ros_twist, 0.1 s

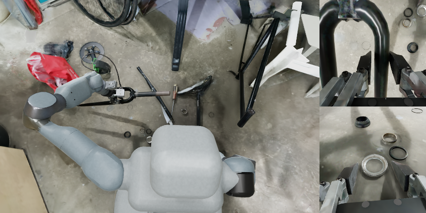R 245 115 16, 30 79 -53, 94 -35 0, 57. L 439 292 228, -1 -35 -94, -100 -5 2, 27. Camera -19 53 1531, 31 1 -95, 3 -100 0

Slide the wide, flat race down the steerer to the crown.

right_twist: {linear: {x: 0.005, y: 0.016, z: -0.027}, angular: {x: 0.00, y: 0.00, z: 0.00}}
right_gripper: {position: 0.057}
left_twist: {linear: {x: 0.000, y: 0.000, z: 0.000}, angular: {x: 0.00, y: 0.00, z: 0.00}}
left_gripper: {position: 0.000}
